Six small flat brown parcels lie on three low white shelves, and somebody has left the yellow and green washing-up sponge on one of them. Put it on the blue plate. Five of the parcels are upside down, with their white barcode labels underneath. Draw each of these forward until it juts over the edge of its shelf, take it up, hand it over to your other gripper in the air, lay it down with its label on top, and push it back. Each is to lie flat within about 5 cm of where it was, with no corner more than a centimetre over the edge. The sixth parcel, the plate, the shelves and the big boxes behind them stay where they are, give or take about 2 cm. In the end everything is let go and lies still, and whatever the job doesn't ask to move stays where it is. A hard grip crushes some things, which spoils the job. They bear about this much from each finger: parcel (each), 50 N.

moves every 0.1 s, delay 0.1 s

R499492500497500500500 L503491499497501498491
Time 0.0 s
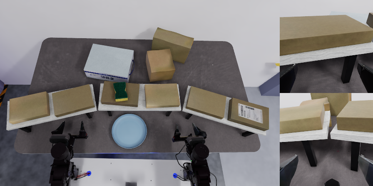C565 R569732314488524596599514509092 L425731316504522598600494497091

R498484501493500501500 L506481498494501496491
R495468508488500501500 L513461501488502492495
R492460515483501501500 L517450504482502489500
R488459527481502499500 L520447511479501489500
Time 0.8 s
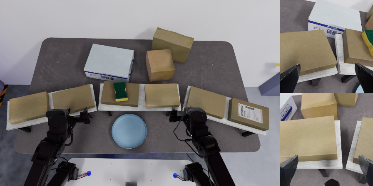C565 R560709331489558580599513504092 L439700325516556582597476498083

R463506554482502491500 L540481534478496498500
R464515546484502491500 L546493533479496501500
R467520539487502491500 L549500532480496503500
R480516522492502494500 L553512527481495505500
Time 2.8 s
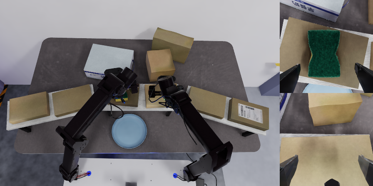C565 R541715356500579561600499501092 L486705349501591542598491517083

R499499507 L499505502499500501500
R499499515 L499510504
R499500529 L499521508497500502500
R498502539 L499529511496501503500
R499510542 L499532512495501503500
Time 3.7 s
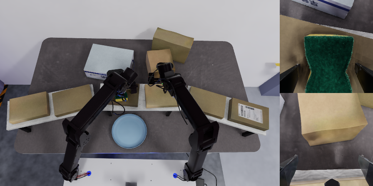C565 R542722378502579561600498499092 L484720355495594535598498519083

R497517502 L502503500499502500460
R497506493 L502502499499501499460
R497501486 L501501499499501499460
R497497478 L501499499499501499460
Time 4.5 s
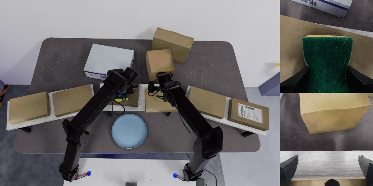C565 R542727367501578562600498500092 L485718353496594534599498517048

R499503474 L513476440502503498490
R499504483 L516487432502507498490
R498505489 L516498432502510498490
R498501495 L519518442501514498490
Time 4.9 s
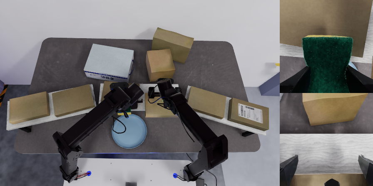C565 R542726360501578563600499500092 L490712330500594535600497508048

R498496498 L522532452502517498490
R501483504499496501500 L520552470501515499490
R503472510501493502500 L516562484500513500490
R515467516509481502482 L509558496500508499490
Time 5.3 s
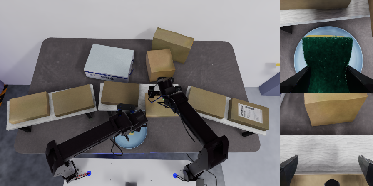C565 R542722361499578562600500502092 L496728312505594534599498489048

R525467518515470502482 L504550499500506499490
R531460516526462498490 L503529501501503498490
R530455512534459494500 L503512501
R529450501540461486500 L503501501
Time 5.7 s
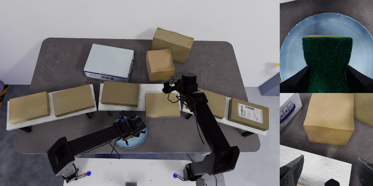C565 R555709367477563574594497533075 L496745311506594533599499483048

R530448493544463482500
R528449481547467476500
R526451473548470472500
R522456463549474466500
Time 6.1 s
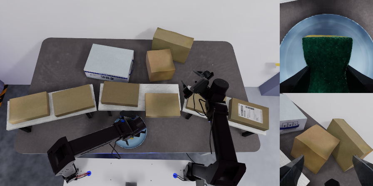C565 R570692364455529584569452554074 L497745311507594534599498483048

R519461455550476463500
R513471450547478461500
R509478448545481461500
R502488460532486471500
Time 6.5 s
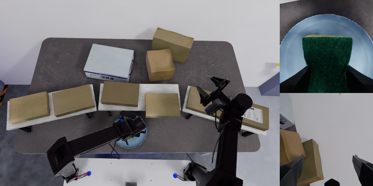C565 R580678348440503580524405522074 L497745311508594534599498483048

R498494473521490481500
R497499487509495491500
R497501494503497496500
R497501497
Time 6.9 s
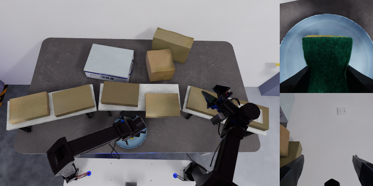C565 R580675340433499574501400499074 L497745311508594534598498483048

R497501497
R497501497
R497501497
R498501498
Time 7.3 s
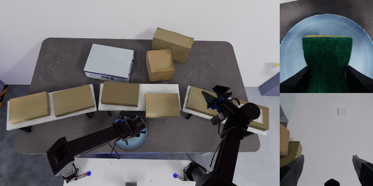C565 R580675340432499574500400499074 L497745311508594534598498483048

hold
hold
hold
L500505500
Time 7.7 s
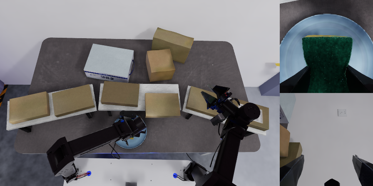C565 R580675339432499573500400499074 L497745311508594534598498483048

L500510500
L501519501
L501527501
L501528501
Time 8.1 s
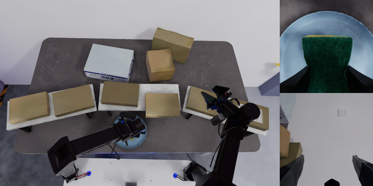C565 R580676339432499573500400499074 L497749311508594534598498483048

L502523501
L502514501
L501507501
L501503501500500500540
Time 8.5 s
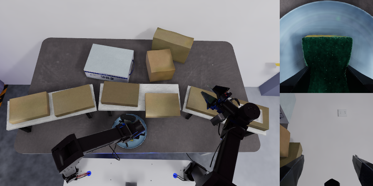C565 R580676339432499573500400499074 L497757311508594534598498483048

L500502500500500501540
L500502500499500501538
L499502500499500501518
hold
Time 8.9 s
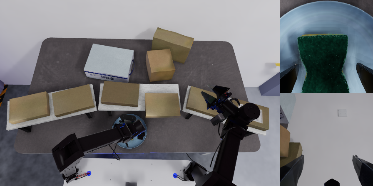C565 R580676339432499573500400499074 L497757311508594534598498483090

hold
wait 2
L500497499
L500494498
L500481493
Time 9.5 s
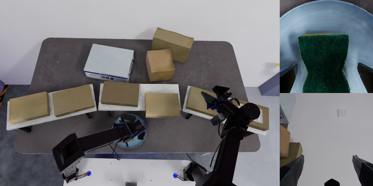C565 R580676339432499573500400499074 L496757311507594533598498483091

L500468487
L508468482505509499482
L515476479509516499482
L530489486518530501490
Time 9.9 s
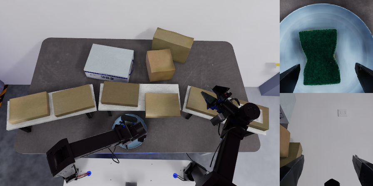C565 R580676339432499573500400499074 L499747306511593535597498475079

L541498496526540501500
L546497507533544503500
L547492513537543504500
L542485515541539507500
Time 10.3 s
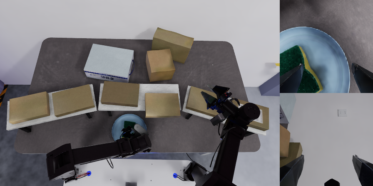C565 R580676339432499573500400499074 L513746304531580552573515434074

L538481514543536508500
L530475513545530511500
L525472513546525513500
L515468513546519515500
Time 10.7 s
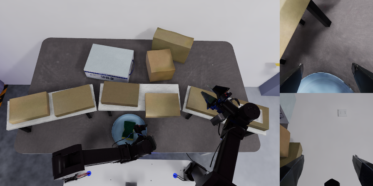C565 R580676339432499573500400499074 L526741308549553569535561429074

L509466512546514516500
L503465514544508517500
L499466516541503517500
L497475515530500512500
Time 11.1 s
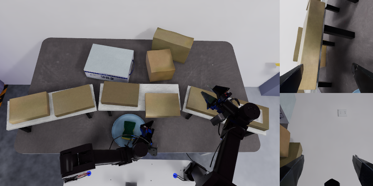C565 R580676339432499573500400499074 L529731313554522581507595469074

L497483512519499507500
L498491505509500503500
L499495501503500500500
L500498499
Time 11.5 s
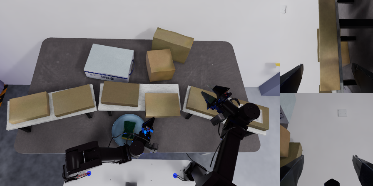C565 R580676339432499573500400499074 L528726317552509585497600491074

hold
hold
hold
hold
hold
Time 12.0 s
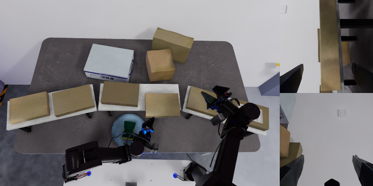C565 R580676339432499573500400499074 L528726317552508585498600492074

hold
hold
L503500504
L506500509
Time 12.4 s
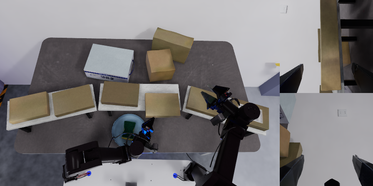C565 R580676339432499573500400499074 L528726317552508585498600491074

L512499519
L516500526501500500500
L516501527
L515502524
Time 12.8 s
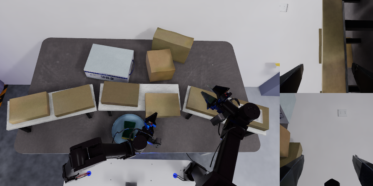C565 R580676339432499573500400499074 L532725325551507586500600492074

L511501514500501501460
L506502507500501502460
L503501502500501502462
L502499502501501501481
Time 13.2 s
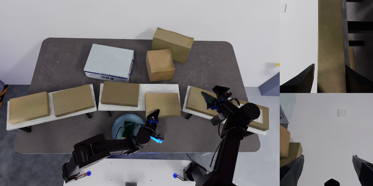C565 R580676339432499573500400499074 L536726329552508585499600492036

L501487502501501500490
L500476501500501499491
L490456503495503490491
L482442506490505481491
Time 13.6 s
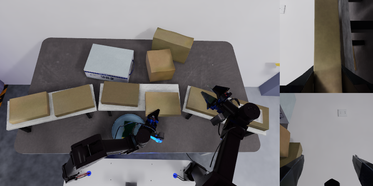C565 R580676339432499573500400499074 L535722330553509584499600490031

L471441509479508467490
L466450508469512458490
R487504496500495500500 L465462504461514453490
R474508493500490500500 L466469500458515452490
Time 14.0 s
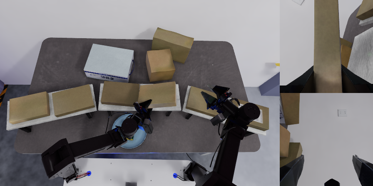C565 R579676339431499573500400499074 L523700333564506577538585462031

R454512484500483500500 L469477494455515453490
R440516478501479499500 L469480491453515455490
R434517472501476499500 L470484487450514457490
R435518470501476500500 L470487485448514458490
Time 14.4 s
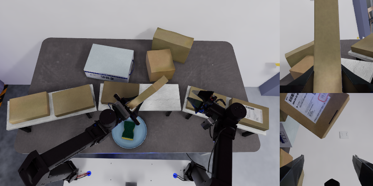C565 R560681333416500555500400500074 L509691333578504563561519423031

R436517469500478500500 L472491483446514461490
R436515469501480500500 L473493481445514463490
R441511477501486500500 L474495479444513465490
R445508484502490500500 L475497478443513467490
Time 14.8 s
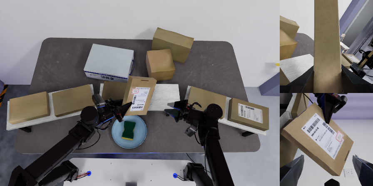C565 R534688320404499526501400500074 L497689327587501549539438432031

R464502493502496500500 L477499479445512472490
R481500499 L479500479448512475490
R493499502 L486499484464508483490
R498499502 L492497489479505490490
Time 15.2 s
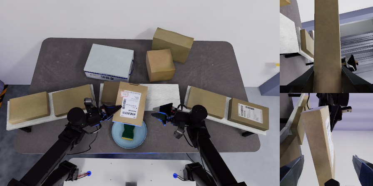C565 R522690316402499519500400499074 L488691321593500538505401488031

L496494495492503495490
L498495497499501498490
L500495498
L500494499503500499490
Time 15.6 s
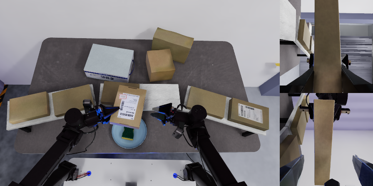C565 R521690317402499520500400499074 L487691319594499535498400503031

L500494499503500499490
L499494499503500500490
L499496500
L500497500
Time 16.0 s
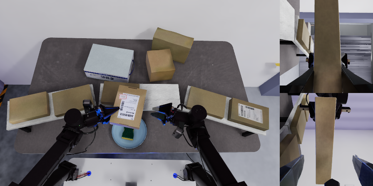C565 R521689317402499520501400499074 L487691318594498535498400502031

L500498501
hold
hold
hold
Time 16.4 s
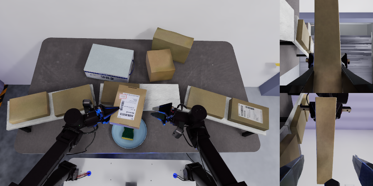C565 R521689317402499520501400499074 L487690319594498535498400501031

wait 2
R494500501
R489500503
R479500506500501501500
R472499509
R470499510500502501500
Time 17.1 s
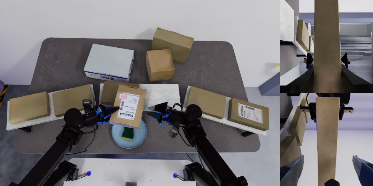C565 R515690318402499520501400500074 L487690319594498535498400501031

R472498509
R482498506500502501460
R491498504500501501460
R497498502501501501462
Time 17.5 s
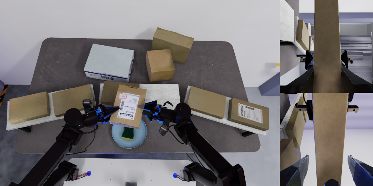C565 R506690321402499521501400501050 L487690319594498535498400501031

R499498501501500500481
R500498501501500500489
R500499500500500500491
R500499500501500500491 L498500499500500499540
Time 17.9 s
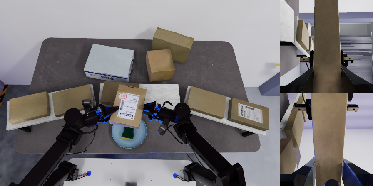C565 R506690321402498522502400501031 L487690319594498535498400500031

R500499501501500500491 L496500498500500499540
R499499505500505500490 L481501492500501500532
R499499508500511500490 L469504487499501501512
R503500515499522500490 L468502484498499502521
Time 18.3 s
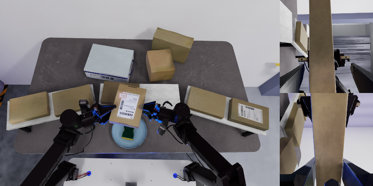C565 R505690322403499525501400501031 L482688318593496536497400498072

R508503521497529499490 L473500482497498503519
R516506524496535499490 L488497502496491510510
R522507523497536499490 L501496523495485516500
R530509518498537499490 L507507546497480527500
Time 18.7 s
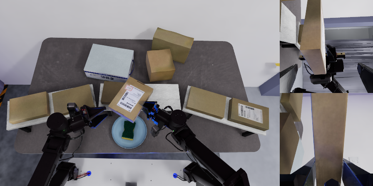C565 R508692328419502558500400504031 L474684316590503543504400498091

R536510515498537499490 L508520559497479535500
R543512510499538499490 L507533559498482543500
R547514506499538499490 L505539554499486547500
R551521500500537500490 L505543546499492550500
